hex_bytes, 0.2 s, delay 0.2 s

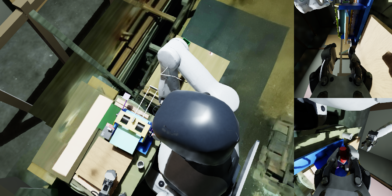R 65 1186 133, -21 63 -75, -29 -77 -57, 21. L -190 1176 -54, 33 0 94, 0 100 0, 34. Camera 1337, 0 95 31, 100 0 0

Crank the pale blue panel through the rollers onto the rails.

8006FC7FD7F8800800E5F800800800800800800B39
